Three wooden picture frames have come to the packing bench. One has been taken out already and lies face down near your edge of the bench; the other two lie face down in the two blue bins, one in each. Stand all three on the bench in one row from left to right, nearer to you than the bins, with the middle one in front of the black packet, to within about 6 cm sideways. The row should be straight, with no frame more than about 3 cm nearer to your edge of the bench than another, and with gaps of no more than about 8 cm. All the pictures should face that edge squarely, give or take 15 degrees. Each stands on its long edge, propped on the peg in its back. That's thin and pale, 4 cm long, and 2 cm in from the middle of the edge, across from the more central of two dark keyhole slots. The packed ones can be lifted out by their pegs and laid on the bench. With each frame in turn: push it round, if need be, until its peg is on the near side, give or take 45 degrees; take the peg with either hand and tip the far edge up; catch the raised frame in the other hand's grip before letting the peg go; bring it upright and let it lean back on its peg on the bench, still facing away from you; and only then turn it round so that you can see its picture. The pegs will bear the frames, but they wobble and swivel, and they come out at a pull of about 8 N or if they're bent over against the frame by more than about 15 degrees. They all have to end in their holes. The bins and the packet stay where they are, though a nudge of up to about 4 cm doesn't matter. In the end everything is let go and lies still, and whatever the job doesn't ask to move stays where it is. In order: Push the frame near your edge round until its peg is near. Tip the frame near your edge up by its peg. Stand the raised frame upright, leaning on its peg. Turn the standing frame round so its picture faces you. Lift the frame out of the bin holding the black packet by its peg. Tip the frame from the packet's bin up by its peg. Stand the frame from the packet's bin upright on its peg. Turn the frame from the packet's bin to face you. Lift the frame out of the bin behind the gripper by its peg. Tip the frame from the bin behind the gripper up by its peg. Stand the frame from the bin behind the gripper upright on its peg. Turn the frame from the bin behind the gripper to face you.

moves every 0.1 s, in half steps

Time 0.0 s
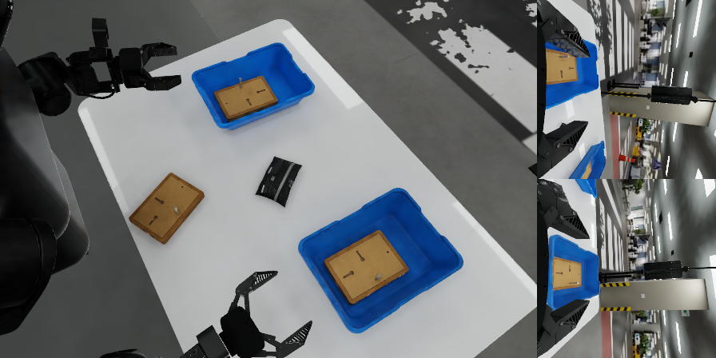C561 R517676295582500557556508418100e389640244 L451670429596513523524496403100e329646357

R495502504497496499500 L497504497501502502500
R489504506497492499500 L496506493501506502500
R477512514492480496490e531484440 L489516485504514505489e460480551
R468520517488472495490e546476420 L481524481507518508489e447470570
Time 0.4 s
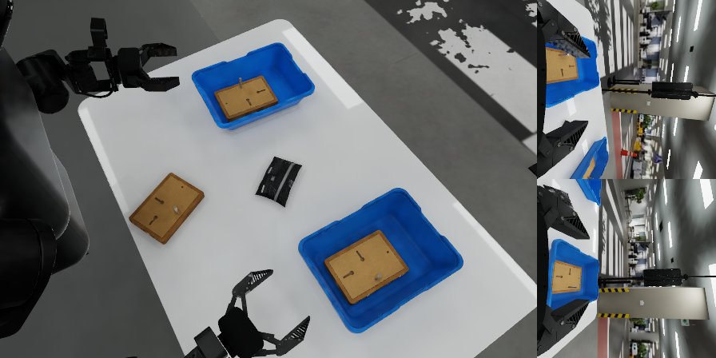C561 R515677297577500564564503423097e392639238 L450671427597514518518499402097e325644362

R452532526482458495479 L473538469509528514477
R440536534479450494482 L471542461509532516481
R438538535476446491474e565484441 L465544463511534515473
R438538535476444491481e573486447 L462546462511536515481e473470561
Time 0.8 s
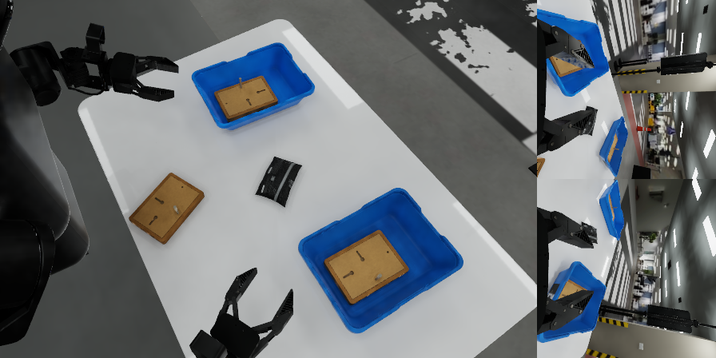C561 R502684304549508587587490451072e403635225 L444679419597523496494507400070e318639373

R434538536476442491474 L463548464512536517473e476472562
R436536537476442491481 L464548459512538517481
R436536537475442489473 L464548459512536517473
R436532537477442488481 L462548462512536517480
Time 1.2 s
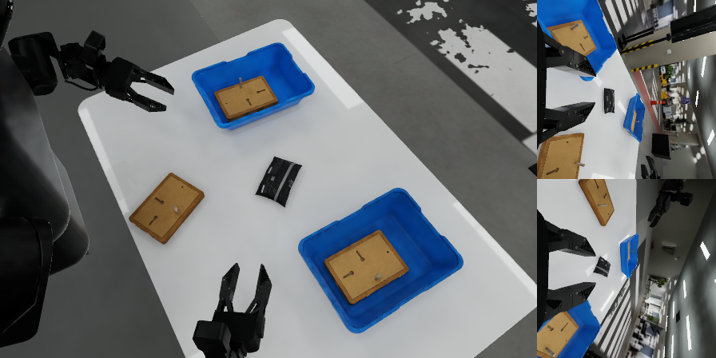C561 R488691312511522597597478494045e418634219 L437688411590536474467514406042e316634384

R434534538474444490473 L464546459512536519473
R436534537471444488480 L464544461512534519481
R433530540470446486475 L464542459511534522478
R434530542468448485483 L462546460512534524485
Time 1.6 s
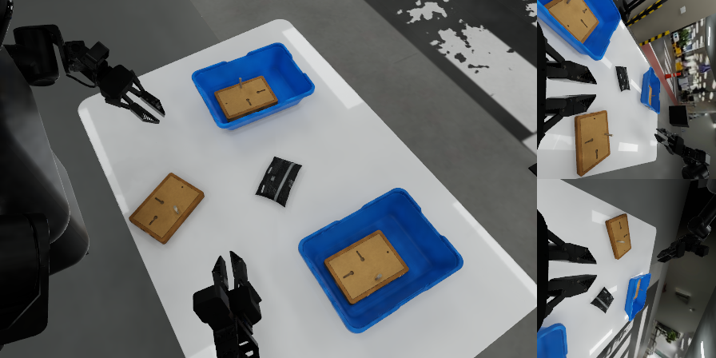C561 R475699318477544587589474537017e431633217 L429697404575551457443515419016e315630393

R430530544465448484486 L464544459514532523488
R430528544465450484493 L466542459514532523494
R431526545465450484491 L465540457512534524492
R431528545465450484495 L466540459512534524500
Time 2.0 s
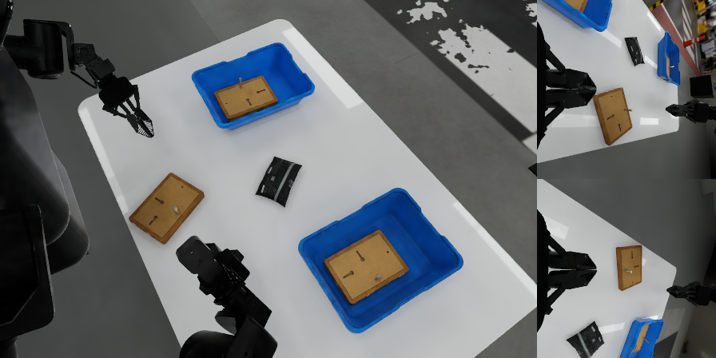C561 R461708325457568559567481572001e443635221 L422706396553567448424511436000e317627402

R433524547467450483500 L468538460511532522500
R431524545468452485500 L468536460511532522500
R443518544473460488500 L474530466510526518500
R452516539478466490500 L481524473509522514500
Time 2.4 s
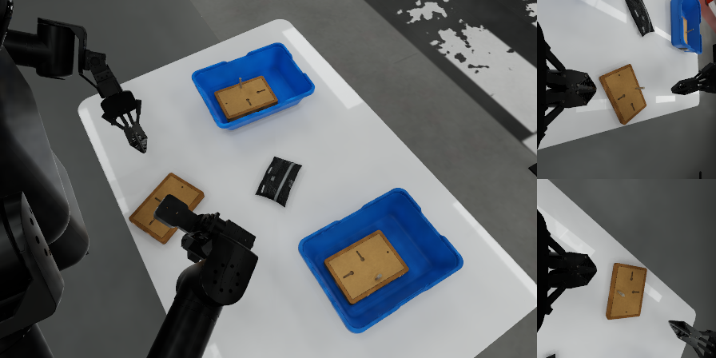C561 R449713332451583526540495591000e450644234 L415713389532577445412503453000e320626409

R469510527487478492500 L485516480505514509500
R480506517492486496500 L492510488504510505500
R493504504496494499500 L496506493501504504500
R499502504
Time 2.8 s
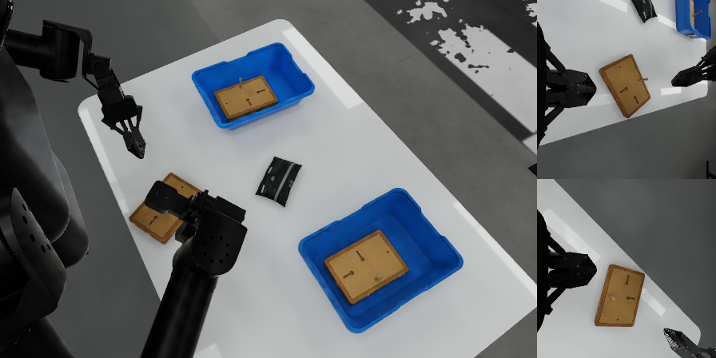C561 R445714335451585518532499595000e452647241 L414715387526579445409501458000e322627411

hold
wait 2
R495514504 L505512496
R490528507 L511526490
R481550512 L518550486
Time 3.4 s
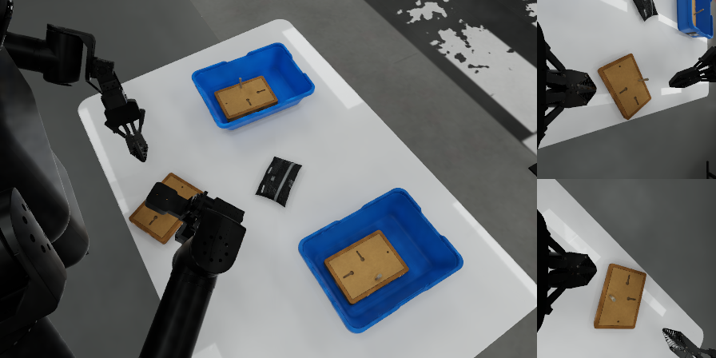C561 R444719336452586518532499595000e451648243 L415719385526579445409501458000e324629410

R480564517 L523562480
R481558512 L520556483
R486546509 L515546489
R491532505 L509532495
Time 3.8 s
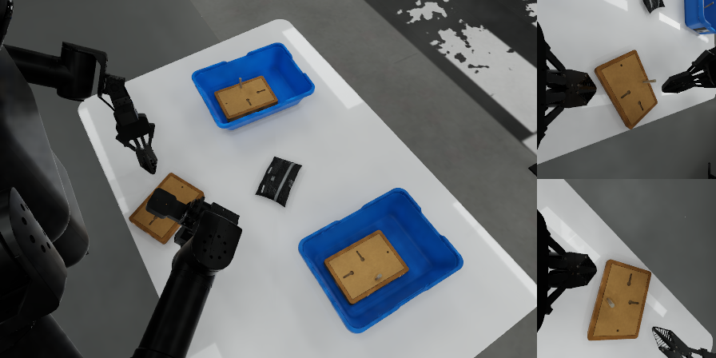C561 R441729338451586518532499595000e449651247 L419729383526579445409501458000e329636408

R494522502 L505522496
R492510502 L508512499
R490504503 L512506498
R479500500 L535502504
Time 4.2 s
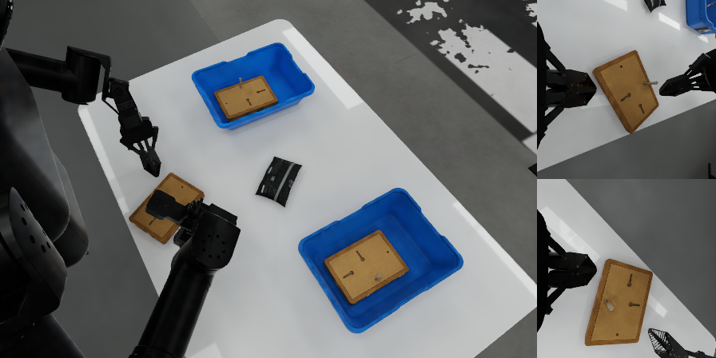C561 R440731339452586517532499595000e449651247 L421731382526579445409500458000e332639407

R472498497 L554502510
R463498495 L571500513
R461498496 L575500510
R456498501 L575500503
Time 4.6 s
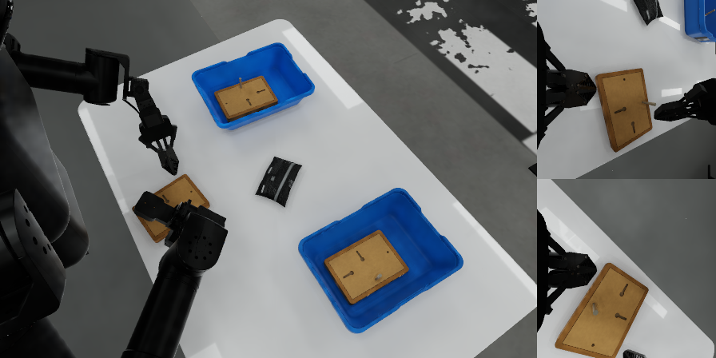C561 R433731338452586517532499595000e445652246 L434731384526579445409500458000e341645406

R457498510 L573500499
R456498520 L570502496
R457498524 L568502495
R460496534 L564502490
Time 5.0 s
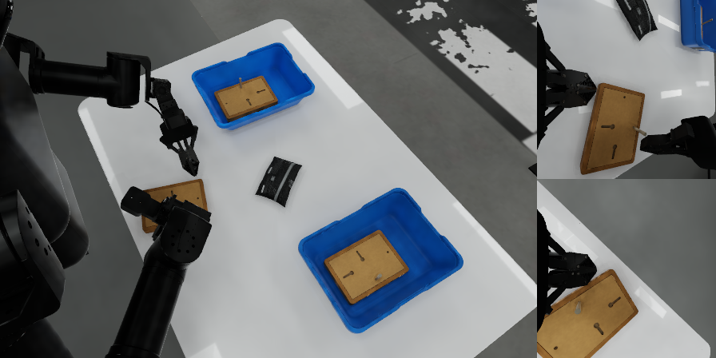C561 R426731341452586517532499595000e441653248 L448731383526579445409501458000e353650405

R462496539 L565500485
R469498546 L560500477
R475500548 L558500471
R482500550 L552502464
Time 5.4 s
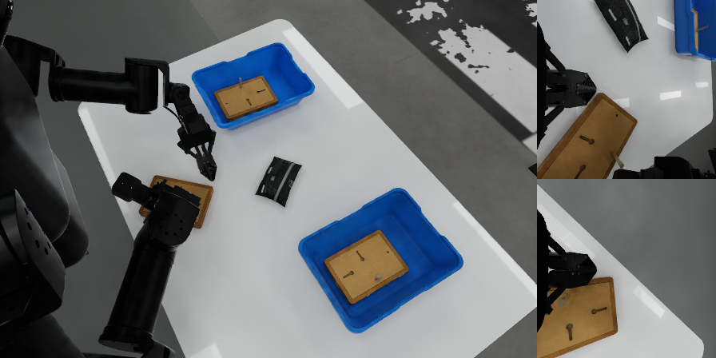C561 R420731350451586517532499595000e438656256 L460730378527579445409501458000e363654402

R486500549 L546504460
R492500553 L536504455
R496500554 L530504450
R501500544e519504540 L521502462
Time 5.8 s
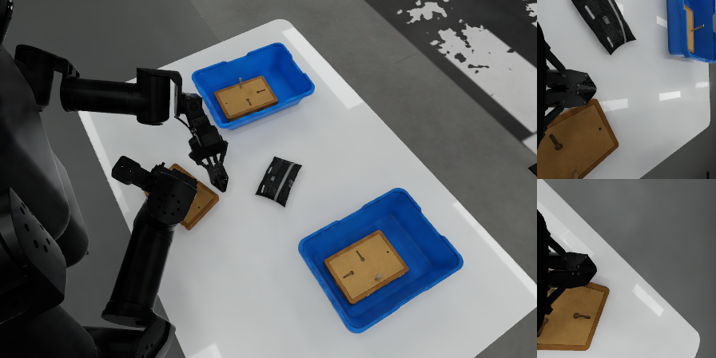C561 R418731360451585518532499595000e438658265 L468731369526579445409501458000e369656398

R503500530e524500528 L512502473
R504496511 L506498492
R501492502 L503494497
R496472495499500498514 L504474507500502500514
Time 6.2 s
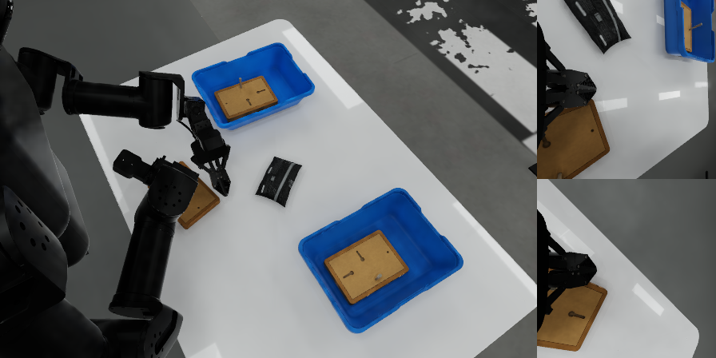C561 R418730363452586517532499595001e440658267 L469730367525579444409500458001e370656397

R497456490499500498506 L506456513502500499506
R503432491503502503508e517494474 L500434525501498502510
R515416487504506507500e525490467 L488424529498500507505
R537416484510514511512 L465430536496500520520
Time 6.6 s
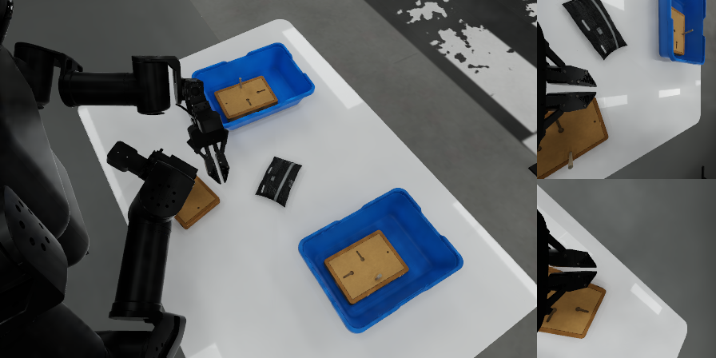C561 R420716360449584520535499594008e442657261 L466717371521580443409494459011e369655401

R549422482516524518510 L452438541496498533518
R564450471519534525516 L441452544495496544531
R569468467522540531512 L433462545493494551523
R576498461521542531513 L427468542492490553526
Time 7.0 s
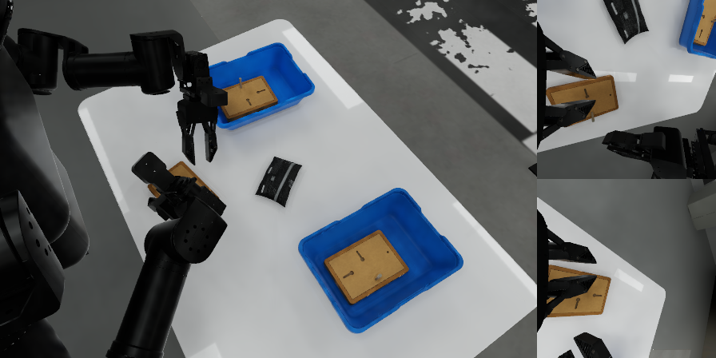C561 R431706356441568545556494582024e441653246 L453707379496579439418462457041e372651409

R574514462519540532508 L429472542494488552516e520456569
R568532463516536529506 L436478537494488548512e519444580
R560540466514532523500 L443480539498490545506
R538534475507522517500 L462488525499494530500
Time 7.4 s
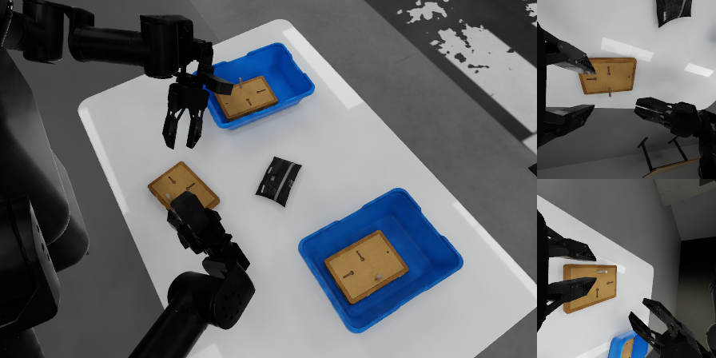C561 R443710350443550565574498567031e438649239 L440702386476571434438437454055e375642421

R524526482504514511500 L477494520502496518500
R509510495504508505500 L488498508501498508500
R503506497 L496500506
hold
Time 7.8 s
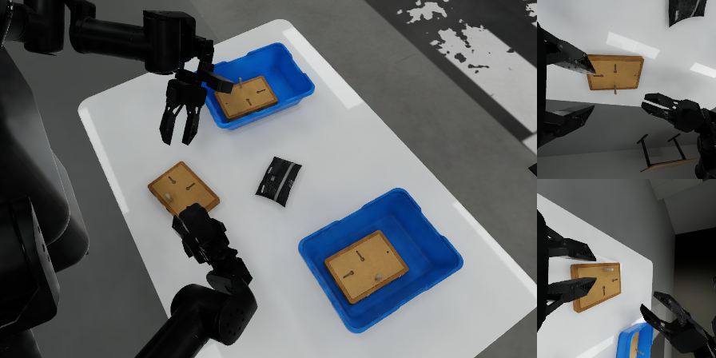C561 R445713349445547569578500563031e437650238 L438701387473570434442433453056e377639424

hold
hold
R495500512500494500500
R489500525500490500500
R477512541500490500500
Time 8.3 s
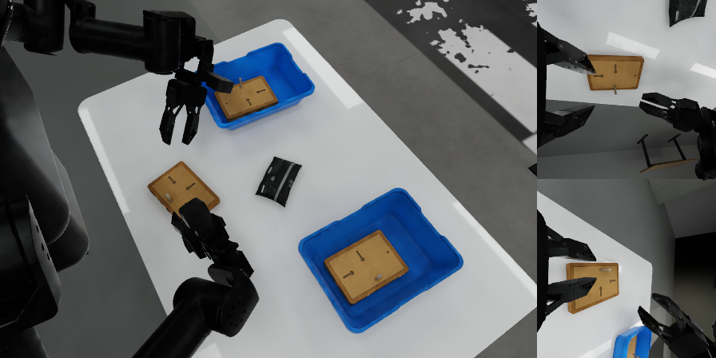C561 R444713352442547566575499566031e438651242 L438701387473570434442433453056e376639424

R467526548500490500500
R462536546500492500500
R465540541
R468534531
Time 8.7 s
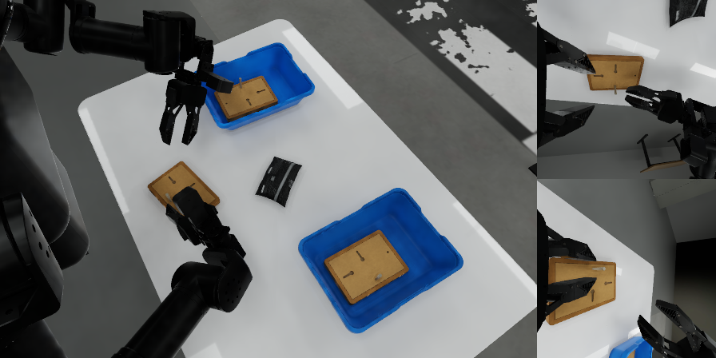C561 R437720360440547564572499569031e438655250 L438701387473570434442433453056e376639424

R473524526
R478518522
R480516521
R484512516
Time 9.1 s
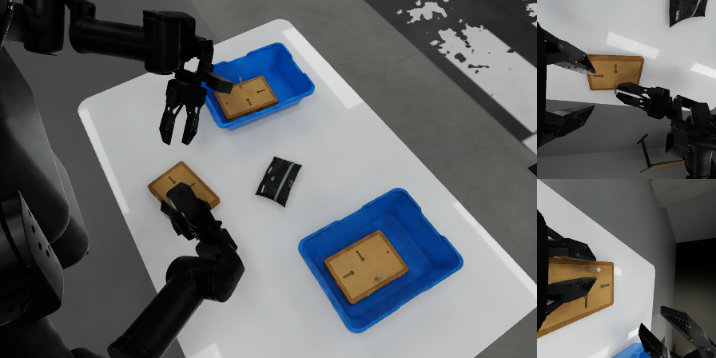C561 R432724365439547564572499569031e436656254 L438701387473570434442433453056e376639424

R489508512
R496504506500500500469
R499500503500500500469
R502500499500500500477
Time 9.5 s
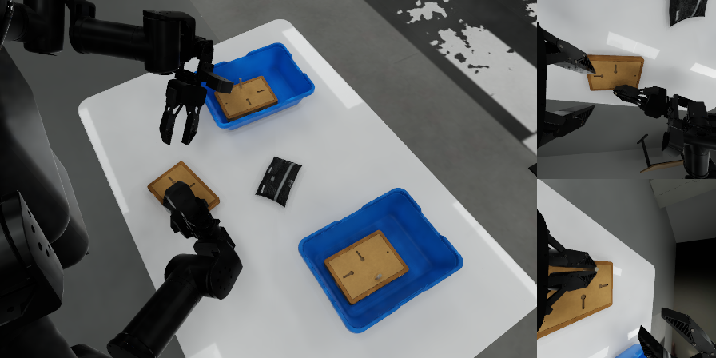C561 R431724366439547564572499569006e436656255 L438701387473570434442433453056e376639424

R500500500500500500494
R500500500500500500495
R500500500500500500495
R500498500503500497495 L497500503
R502498499506500494495 L496500506500498500500
R499494498513500487495 L489500512500494500500
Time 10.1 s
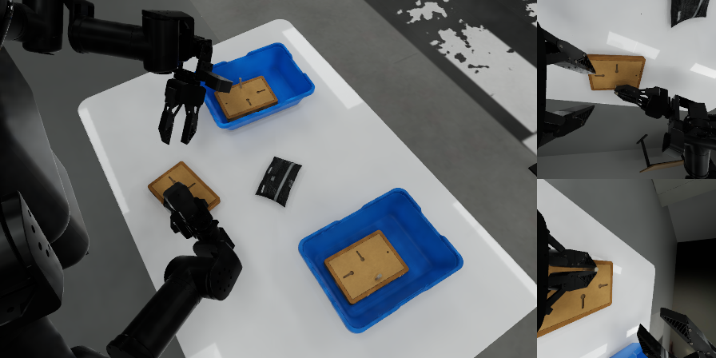C561 R432724366441547566572495569006e436656254 L437701388473570434443433452056e375639425

R497490499519500481495 L482500516500492500500e478476524
R494488496522500478495 L478500517500490500500e476470529
R494488496524500477495 L480498523503492501500
R492490494524500477495 L487498513
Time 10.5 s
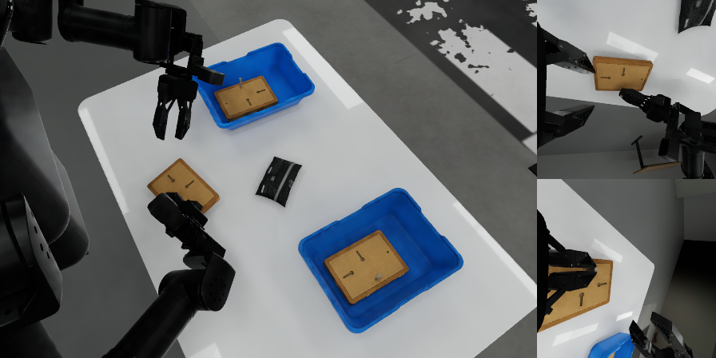C561 R431722365449545573570473566006e434655249 L434701391477570432446433449056e371635429

R489492493522500478495 L490500507500496500500
R488496489522500478495 L497500503e497480518
R490494489522500478495 Le504476520
R490496489522498478495 L502498506
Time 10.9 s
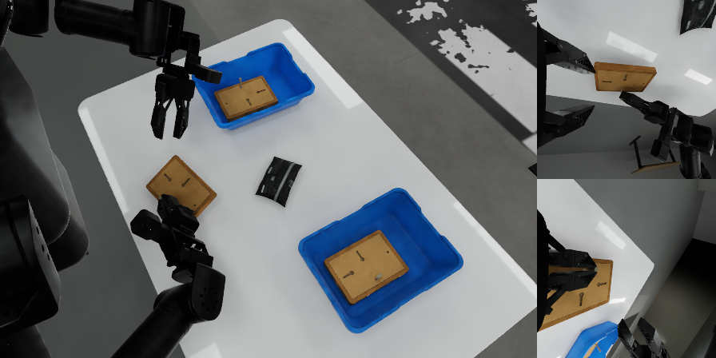C561 R429722364456541580563451560006e433653245 L433701392478570432447433448056e370632431

R488496489522498478495
R489498491522500478495
R488498489522500478495 Le506486511
R490498489522500478495 Le506482513
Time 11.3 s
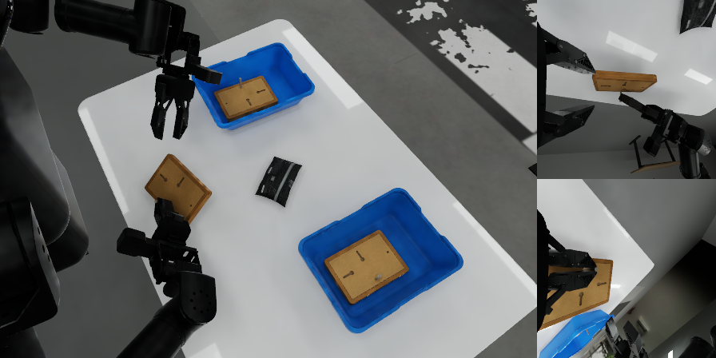C561 R428722362462535586553432551006e433652243 L433701392478570432447433448056e370631432

R490498489524500477495 L501500504
R489500491523500480495
R489500491521500481495
R489500493515498487495
